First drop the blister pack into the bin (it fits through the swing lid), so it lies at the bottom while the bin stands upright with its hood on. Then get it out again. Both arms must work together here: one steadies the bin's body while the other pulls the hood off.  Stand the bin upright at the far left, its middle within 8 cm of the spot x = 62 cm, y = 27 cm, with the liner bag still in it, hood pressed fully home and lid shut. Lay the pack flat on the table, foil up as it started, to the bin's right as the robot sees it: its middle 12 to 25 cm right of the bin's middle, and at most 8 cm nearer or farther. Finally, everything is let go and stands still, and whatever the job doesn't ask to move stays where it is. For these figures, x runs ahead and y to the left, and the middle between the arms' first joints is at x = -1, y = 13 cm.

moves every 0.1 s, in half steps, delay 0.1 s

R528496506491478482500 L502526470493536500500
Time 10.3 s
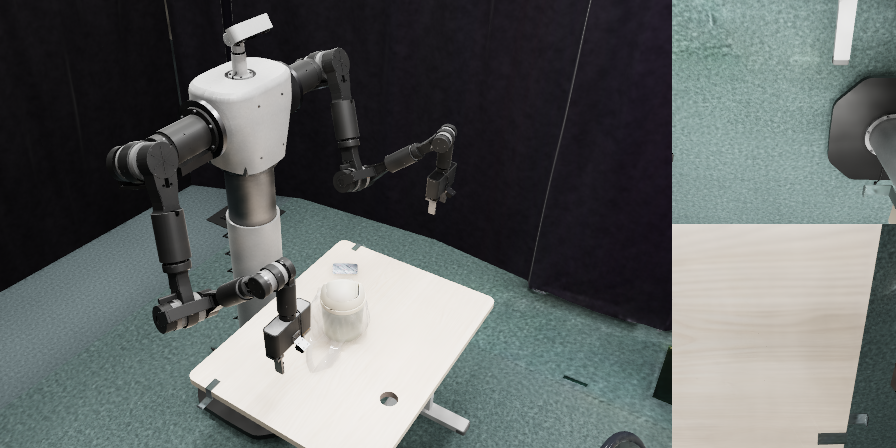C534 R469796536500600497446498416081e407777566 L586798718497600503445501417080e519774730

R557494510481456464500 L500550435484574498500
R574494504482452459500 L486550432483582499500
R587494493488452457500 L474542436484580501500e509526561
R574494496493452457500e450510490 L461534437482580502500e511524564
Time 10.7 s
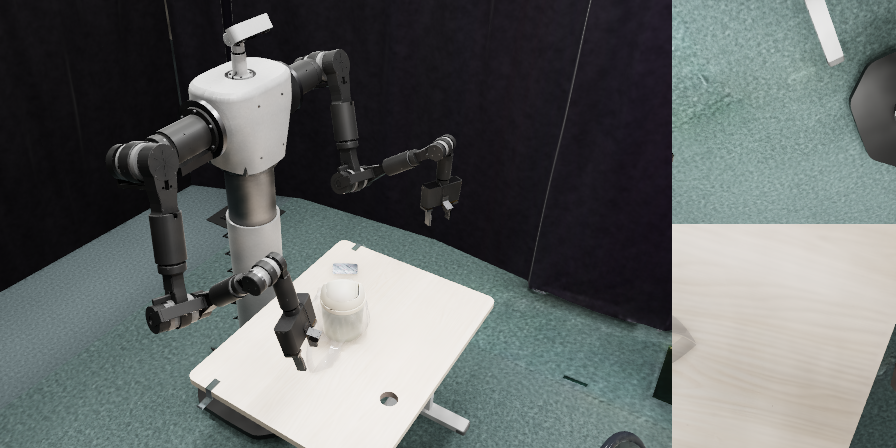C534 R483794537529595491474499403081e401780568 L585806706497600492411494454080e518778736

R556496501497454459500e440512489 L454528449483582499500
R528498513501454458500 L440520449479580502500
R502498528504454459500 L426514450479578504500
R475500553508454458500 L415510458477578508500
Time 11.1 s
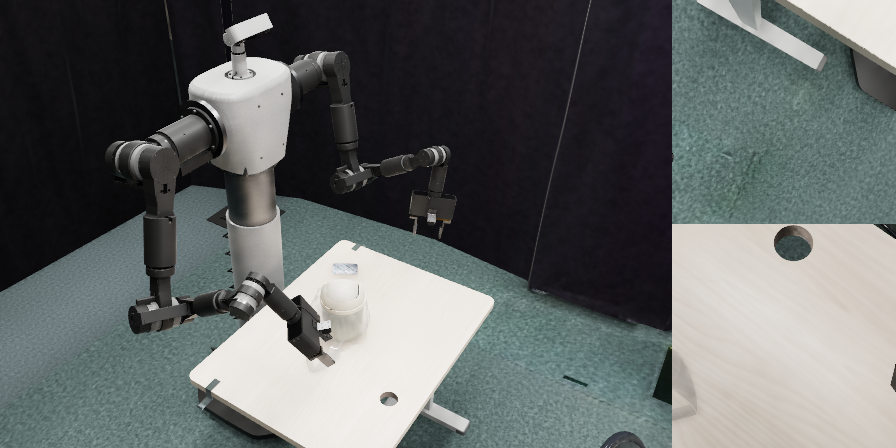C534 R494791541560580507513499401081e389783568 L573812694487598482402490517080e519782746

R458500574514454460500 L404506463474578512500e500512536
R440504602520454461500 L389502470474578515500e496512534
R431502625522454461500 L381502480474578515500
R454502598526454466500 L371500487476576521500
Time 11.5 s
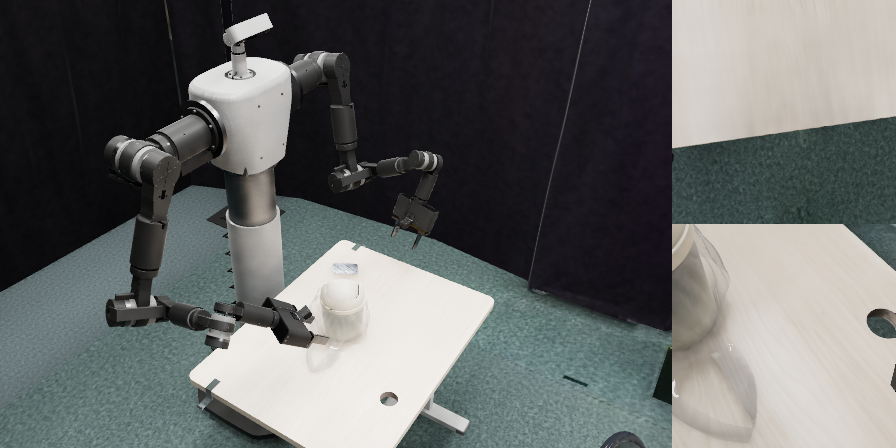C534 R485788560573555540549498413081e373787575 L551813687465591478431491571080e518784752

R483500562529454468500 L369498494478576524500
R495494544532454469500 L369496498479576526500
R497492545536452471500 L365498503482576527500
R504496521521474484500 L425498499490542514500
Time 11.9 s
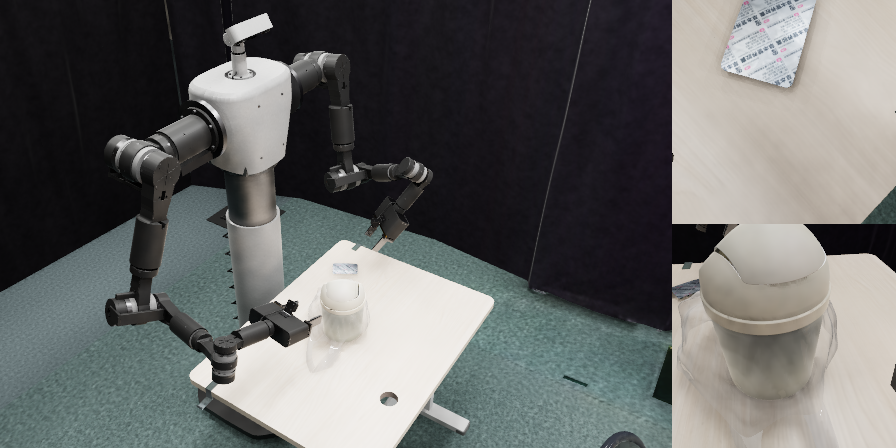C534 R479788575561525575578500437081e372788577 L523813687440579492483498599080e515785754

R509500499505496497500 L482498495499510503500e507498500
R505500497 L498496494e511498502
R503500498 L502496496
L499496496
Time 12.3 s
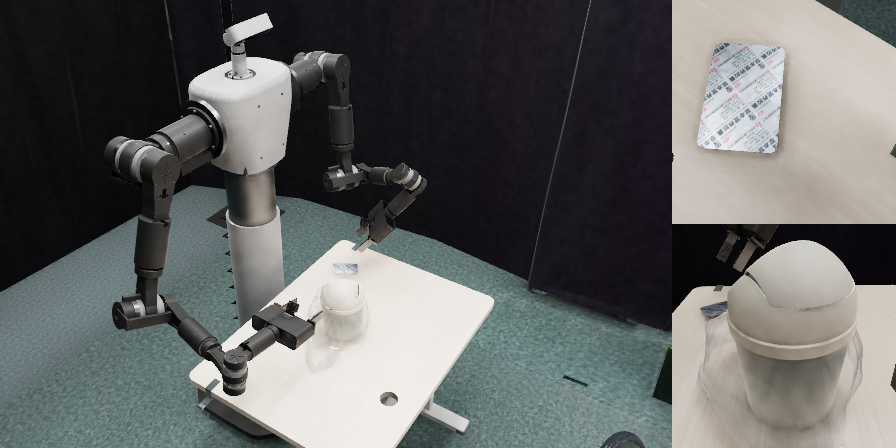C534 R479788577556518581582500443081e377787576 L516813687435576498496499600080e515785753

L499496496
L501498497
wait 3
L488528486499502513500
L477554472499506527500
L473564467501508531500
L478562467502508528500
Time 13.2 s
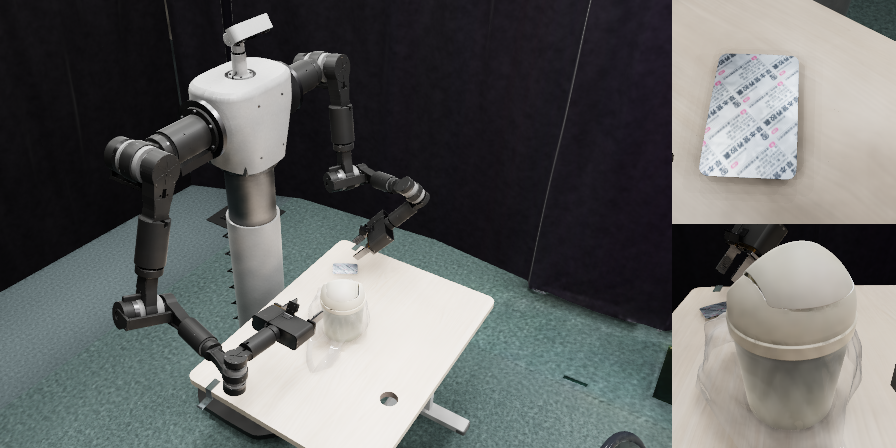C534 R480788577556518581582500443081e377787576 L514819684428570500499500600080e515785752

L485552477502506521500e531482477
L491540487502504513500e530484487
L498532497
L499526498
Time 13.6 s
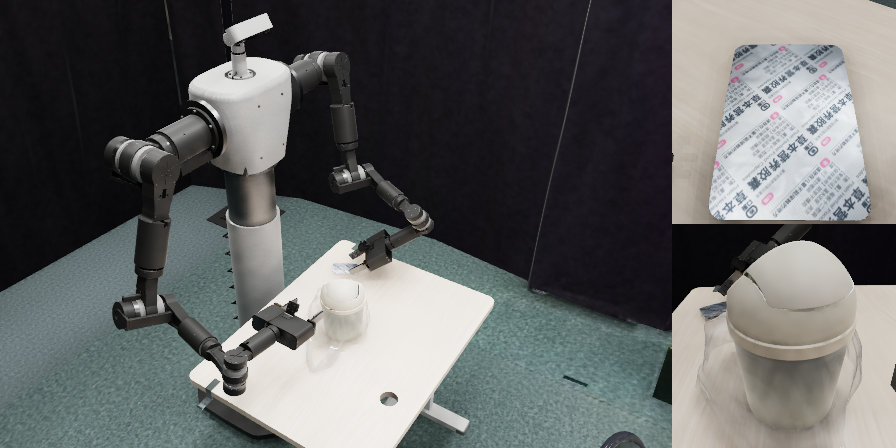C534 R480788577556518581582500443081e377787576 L510830678418557502503500600080e520782746

L500514500
hold
hold
hold
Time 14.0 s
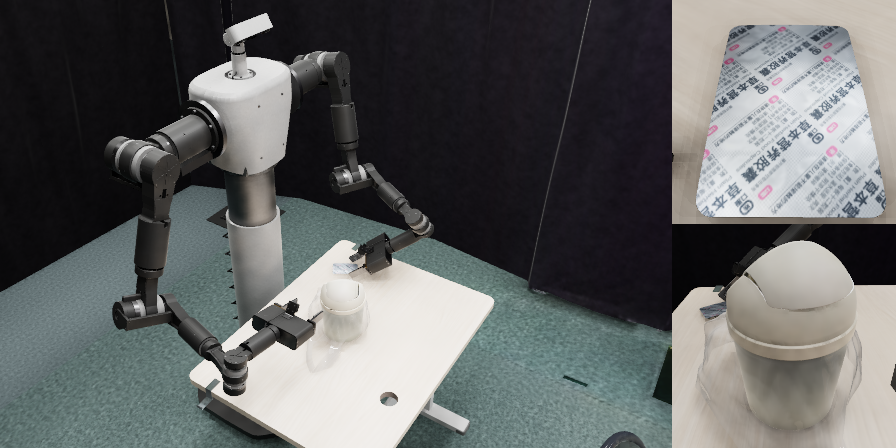C534 R480788577556518581582500443081e377787576 L510833678418557503503499600080e521781746

L500502500500500500495
L500506500500500500495
L500504500500500500490
L500500500500500500490
L500500500500500500490
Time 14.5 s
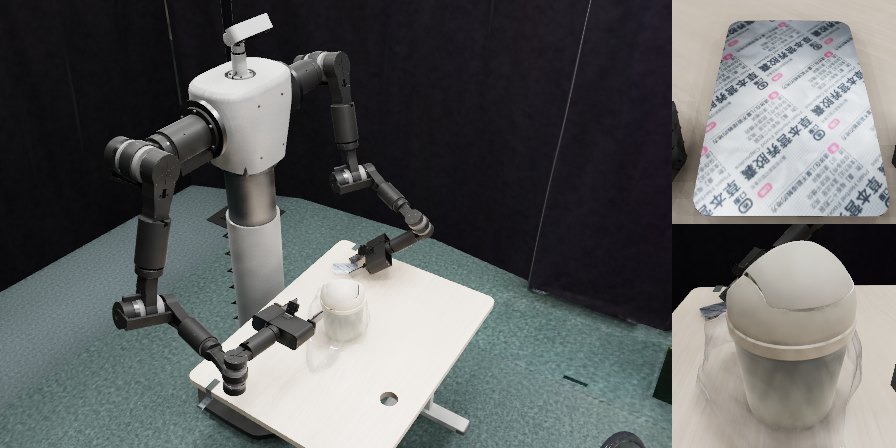C534 R480788577556518581582500443081e377787576 L510834678418557503503500600069e521781746

L500500500500500500490
L500500500500500500490
L500500500500500500490
L500500500500500500490
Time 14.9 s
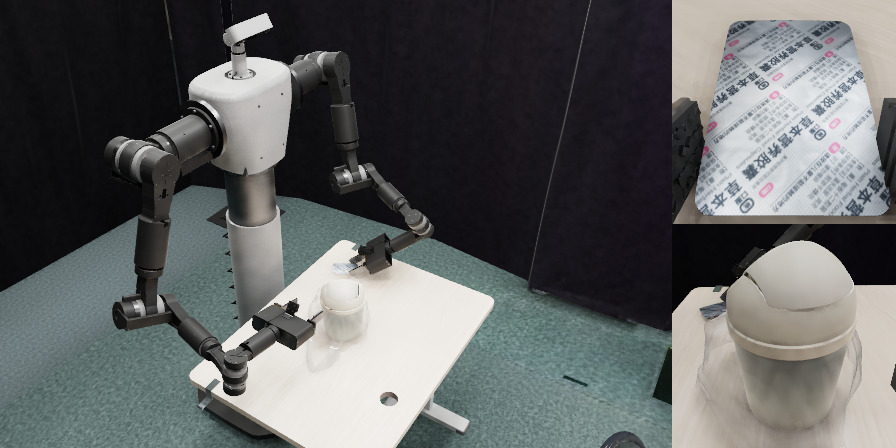C534 R480788577556518581582500443081e377787576 L510834678418557503503500600057e521781746

L500500500500500500490
L500500500500500500495
L500500500500500500495
L495458474503480483495
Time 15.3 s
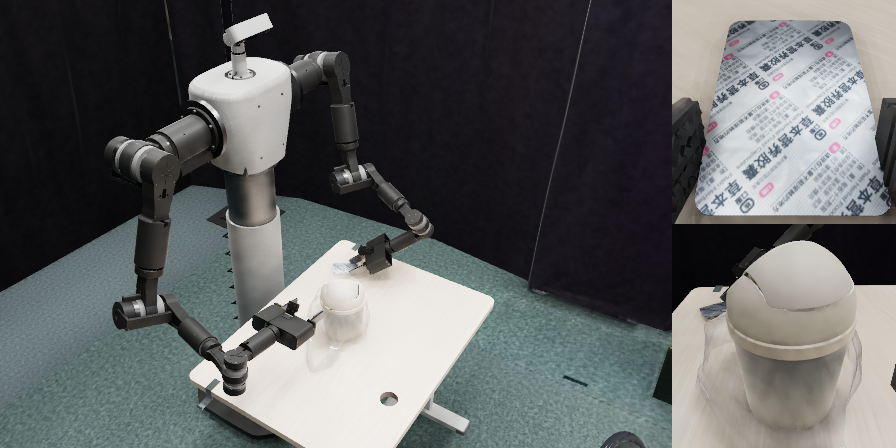C534 R480788577556518581582500443081e377787576 L510834678418557503503500600056e520782746

L490416449508460468505
L485404433509450463500e451522513
L489408428513446465500e465510494
L496408428517442465500
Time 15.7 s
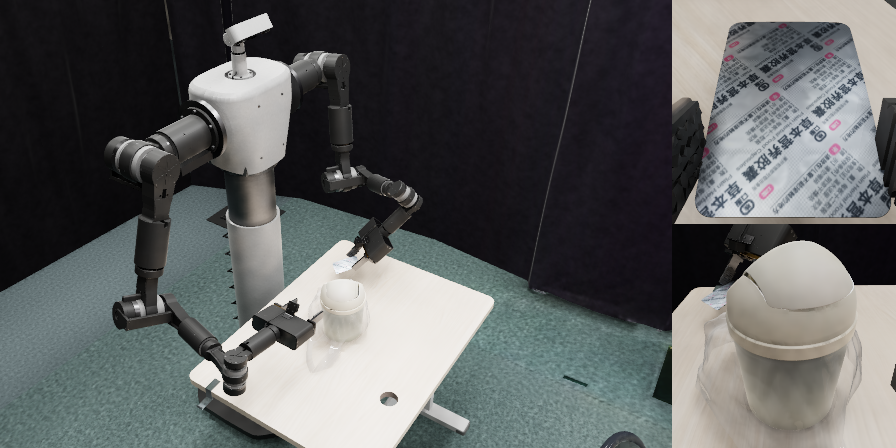C534 R480788577556518581582500443081e377787576 L510821669432572488476493597056e514785748

L499406426518436466500
L495400427519434468500e490478430
L494398430522432471500e509462415
L491402429524430475500
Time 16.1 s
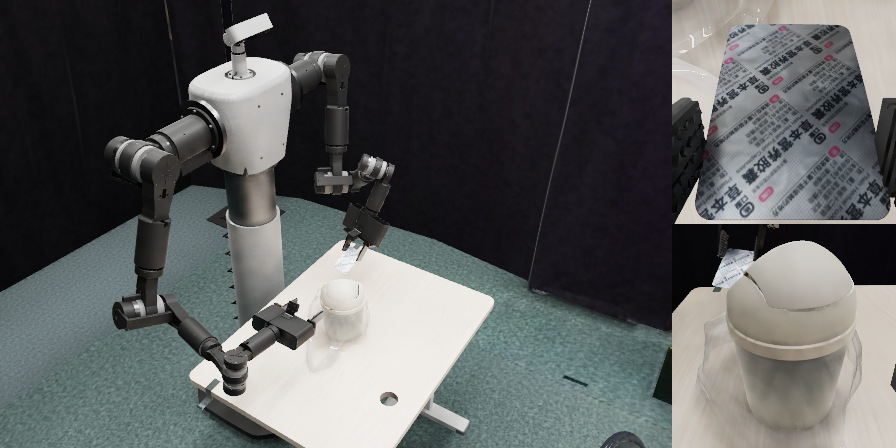C534 R480788577556518581582500443081e377787576 L510800653467591476425490566056e507782735

L484402422523426477500
L467418407518426483500e537418394
L462434396515422483500e593390405
L488466443510458486500
